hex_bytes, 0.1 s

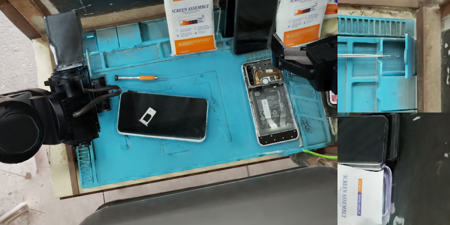R 211 622 241, -24 60 76, 96 1 29, 107. L -139 742 169, -6 94 33, 98 0 18, 4. Camera 761, 0 99 17, 100 0 0

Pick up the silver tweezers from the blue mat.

80080080080080080000081B8037A47FE7D7800FFF
